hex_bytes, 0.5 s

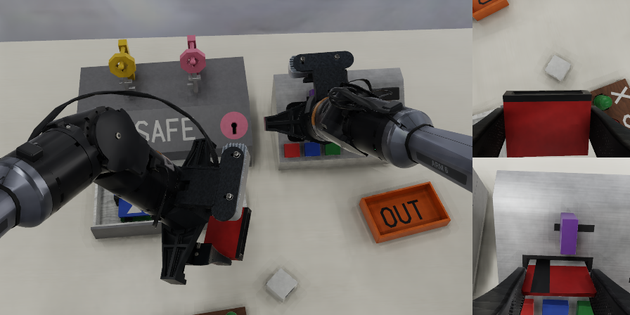R 118 643 487, -4 80 60, 100 0 7, 47. L -13 574 272, 52 85 2, -18 13 -97, 63. Camera 729, 0 84 55, 100 0 0

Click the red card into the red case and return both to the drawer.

8027EA55682D7EC7B9FB8800800800800800800C84
